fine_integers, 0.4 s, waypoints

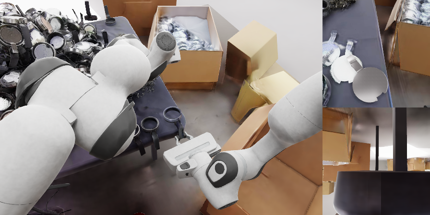R 448 -94 -7, 88 46 -8, -46 89 -1, 20. L 777 22 75, 56 19 -81, 29 -96 -2, 76. Camera 32 -32 696, 62 2 -78, 2 -100 -1
44813,-9422,-686,-4078,16151,3547,1993,77744,2198,7530,-28584,-4128,-9196,7635

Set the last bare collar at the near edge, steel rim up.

44273,-8783,-2097,-3881,16211,3743,1398,77916,2179,7502,-28568,-4125,-9241,7647
